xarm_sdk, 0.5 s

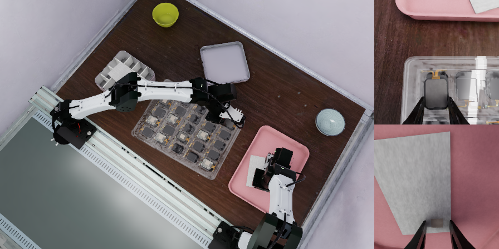R 235 -352 19, 0 0 -100, 32 -95 0, 33. L 360 -102 25, 6 -53 -84, -99 -11 -1, 33. Camera -17 -179 1175, 23 16 -96, 58 -81 0
right.set_servo_cartesian([235.0, -352.1, 18.8, 180.0, 0.0, 18.9])
right.set_gripper_position(298)
left.set_servo_cartesian([359.8, -102.0, 24.7, -179.6, -32.4, -84.0])
left.set_gripper_position(302)

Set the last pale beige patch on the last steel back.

right.set_servo_cartesian([236.6, -350.7, 22.2, 179.7, -0.6, 19.5])
right.set_gripper_position(99)
left.set_servo_cartesian([361.2, -103.0, 47.2, -178.2, -34.2, -84.7])
left.set_gripper_position(438)
